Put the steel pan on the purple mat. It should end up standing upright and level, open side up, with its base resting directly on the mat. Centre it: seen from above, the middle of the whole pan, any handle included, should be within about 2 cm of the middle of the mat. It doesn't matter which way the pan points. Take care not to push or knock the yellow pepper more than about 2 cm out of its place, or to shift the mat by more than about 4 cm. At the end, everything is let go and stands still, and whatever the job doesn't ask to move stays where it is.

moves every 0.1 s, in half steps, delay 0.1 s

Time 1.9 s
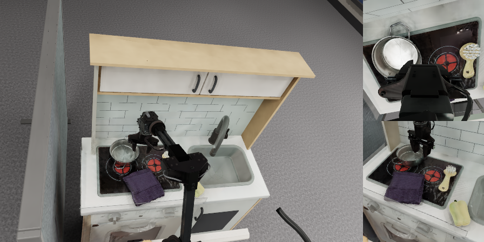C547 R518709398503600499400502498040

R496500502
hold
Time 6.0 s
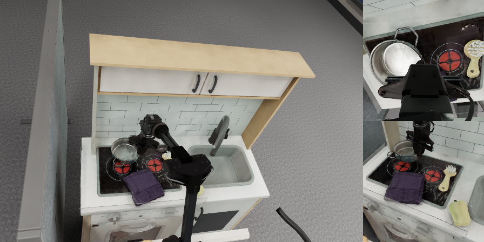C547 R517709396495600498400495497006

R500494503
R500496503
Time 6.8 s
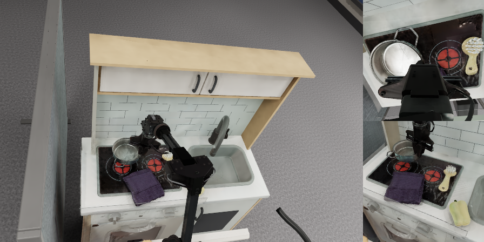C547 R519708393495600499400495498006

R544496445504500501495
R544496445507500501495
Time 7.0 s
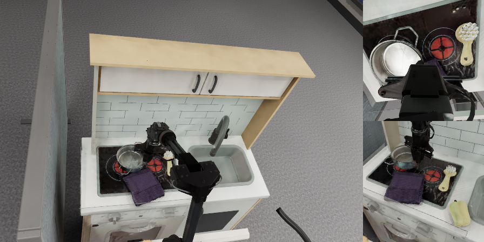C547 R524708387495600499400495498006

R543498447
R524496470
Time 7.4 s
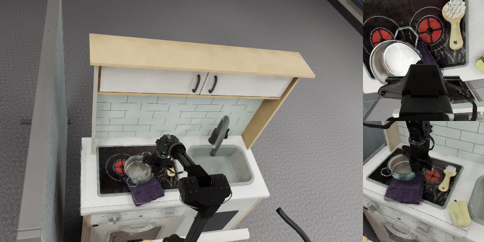C547 R530708378494600501400494498006

R521516471
R516512480504500501495
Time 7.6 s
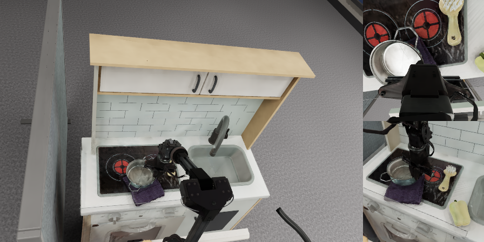C547 R533709375494600501400494498006

R513510484
R511508486
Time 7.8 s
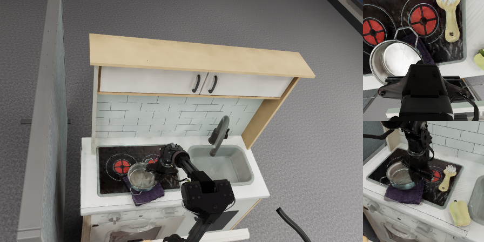C547 R534710373494600502400494498006

R510508490
R508506493
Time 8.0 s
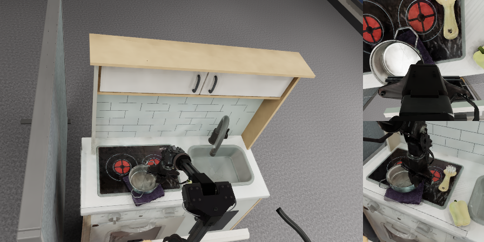C547 R535711372494600502400494498006

R503510497
R500514500503500500495
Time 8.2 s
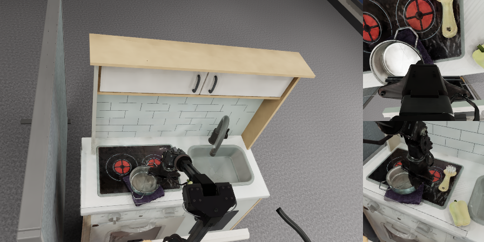C547 R536711371494600502400494498006

R500518500
R500514497
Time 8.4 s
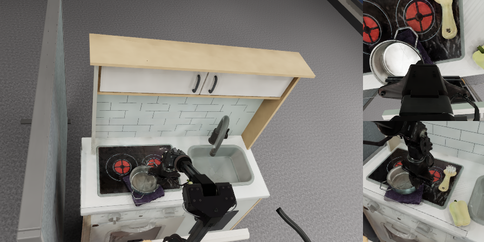C547 R536712372494600505400494498006

R500508497
R500506497
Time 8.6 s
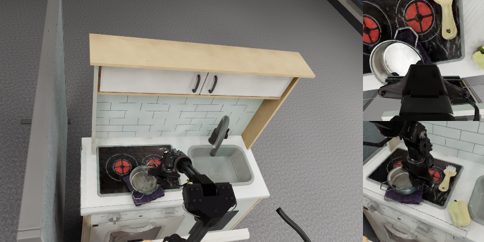C547 R536712372493600505400494498006

R498504499
R498504499
R500504497
R501504498
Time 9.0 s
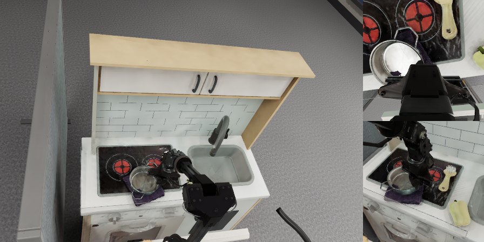C547 R536712372493600505400494498006

hold
hold
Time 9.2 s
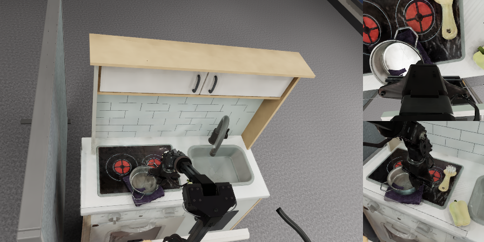C547 R536713372493600505400494498006

hold
R500500500502500501515
R500500500502500501515
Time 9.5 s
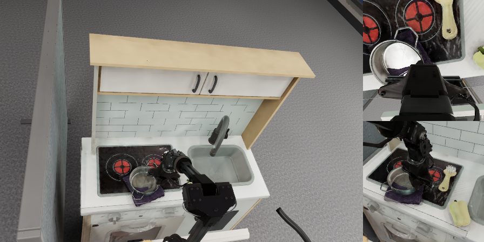C547 R536713372493600506400493498007

R500500500500502500511
hold
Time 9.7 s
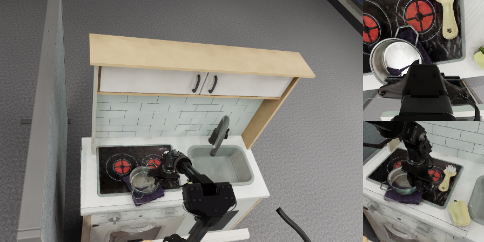C547 R536713371493600506400493497019

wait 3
R500464500
R500428500
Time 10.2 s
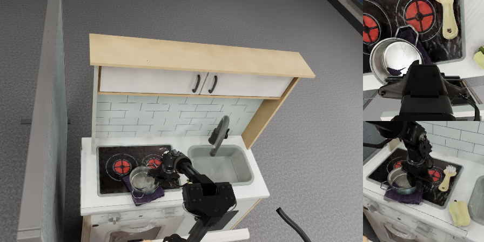C547 R536713371493600504400493497019

R515414504502500501520
R530416511507500501520
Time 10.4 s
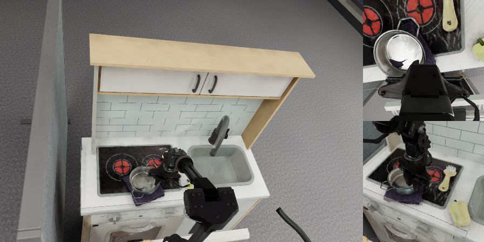C547 R536707369493600500400493498024

R527450509506502499510
R512478507
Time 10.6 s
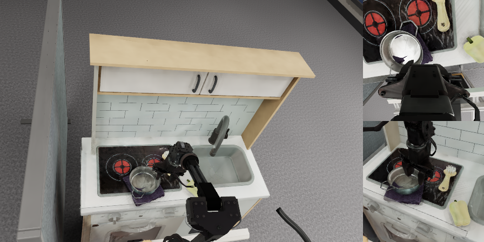C547 R538700369492600501400492499038

R505492504
R503492505
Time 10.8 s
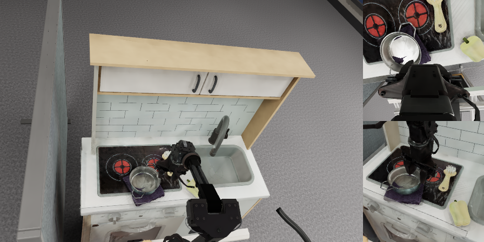C547 R539699370492600502400492500039

R503492503
R502492504
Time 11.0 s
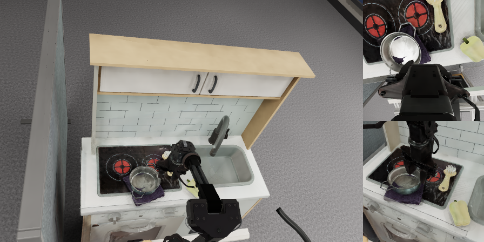C547 R539699370492600502400492500039

R503494503
hold
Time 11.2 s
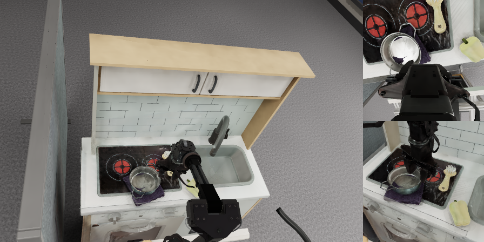C547 R539699370492600502400492499039

hold
hold
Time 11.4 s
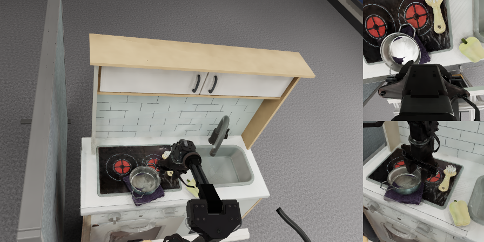C547 R539699370492600502400492499039

hold
hold
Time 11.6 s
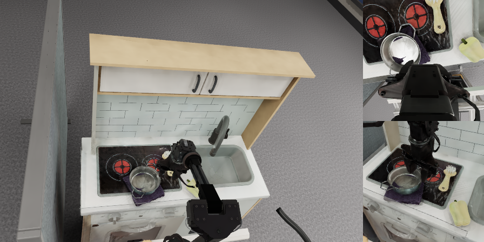C547 R539698370492600502400492499039

hold
hold
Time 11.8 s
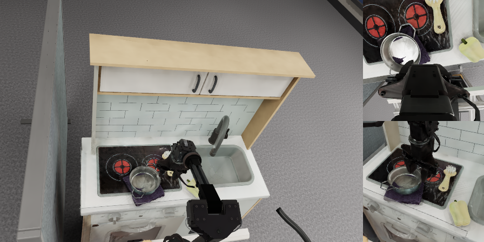C547 R539698370492600503400492499039

hold
hold
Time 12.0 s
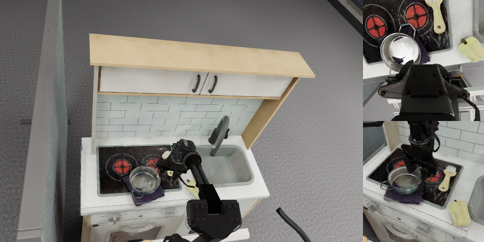C547 R539698370492600503400492499039

hold
hold
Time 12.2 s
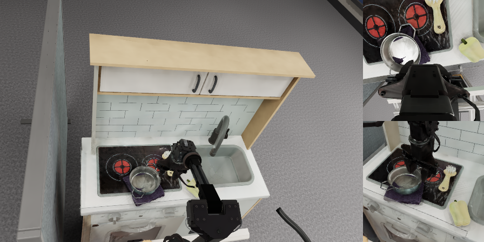C547 R539698370492600503400492499039

hold
hold
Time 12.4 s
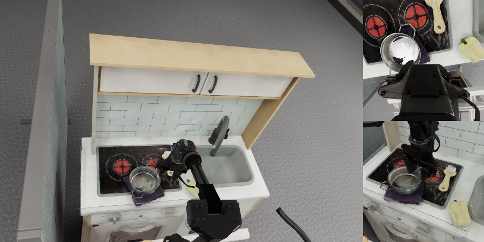C547 R539698370492600503400492499039

done
